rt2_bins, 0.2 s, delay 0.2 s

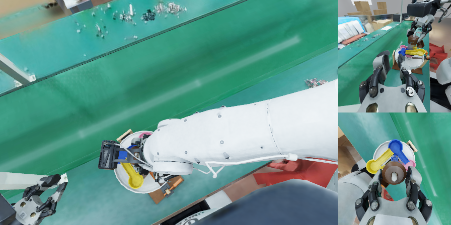R 325 56 288, 23 38 -90, 88 -48 2, 65. L 346 271 331, 43 -90 -8, -90 -43 0, 19. Camera 216 4 910, 29 -14 -95, -44 -90 0

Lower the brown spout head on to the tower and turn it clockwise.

0 128 128 128 128 127 118 204 128 128 128 128 128 128 213
